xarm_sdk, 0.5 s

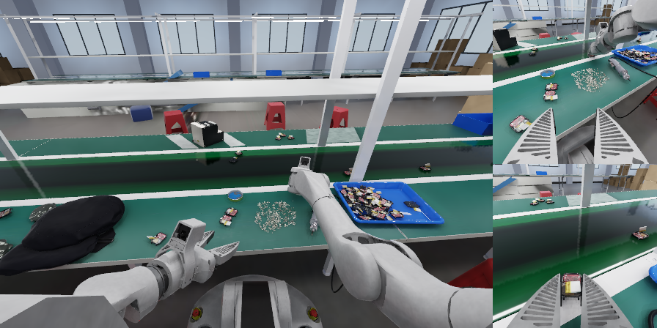R 541 -238 17, 77 -28 -57, -34 -94 0, 35. L 140 96 98, 76 -38 -53, -45 -89 -1, 75. Base. Camera -240 23 583, 86 1 -51, 0 -100 -1
right.set_servo_cartesian([540.9, -237.9, 17.4, 179.8, -55.1, -19.7])
right.set_gripper_position(247)
left.set_servo_cartesian([140.2, 96.4, 98.2, -179.1, -58.1, -27.6])
left.set_gripper_position(532)
base.move(0.0, 0.0, 0.0)

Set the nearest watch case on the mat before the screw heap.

right.set_servo_cartesian([524.3, -226.3, 62.0, 181.0, -55.2, -15.6])
right.set_gripper_position(170)
left.set_servo_cartesian([132.4, 60.9, 91.4, -179.9, -56.7, -35.5])
left.set_gripper_position(481)
base.move(-0.2, -0.1, 0.0)
